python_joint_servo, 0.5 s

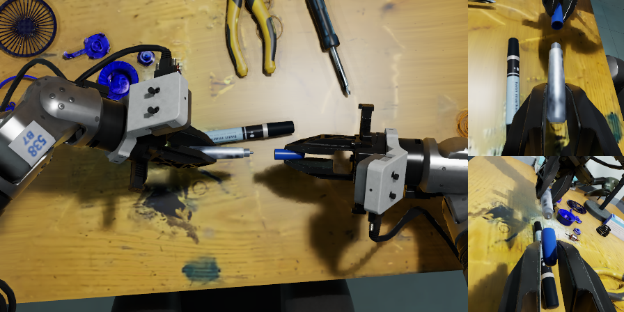R joints -15 -39 26 29 28 -58 66, 199 -86 81, 14 98 -16, 91 -6 41, 12. L joints -48 53 -49 -5 -44 32 -55, 208 9 83, -24 -82 -52, -94 5 35, 13. Camera 155 -5 721, 7 -2 -100, -7 -100 2
right.servo_j([-0.260, -0.688, 0.458, 0.502, 0.490, -1.021, 1.158])
right.gripper.move(0.012)
left.servo_j([-0.845, 0.923, -0.860, -0.082, -0.767, 0.552, -0.957])
left.gripper.move(0.013)

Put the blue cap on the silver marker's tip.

right.servo_j([-0.284, -0.671, 0.467, 0.505, 0.476, -1.008, 1.158])
right.gripper.move(0.000)
left.servo_j([-0.850, 0.899, -0.863, -0.088, -0.766, 0.572, -0.932])
left.gripper.move(0.000)
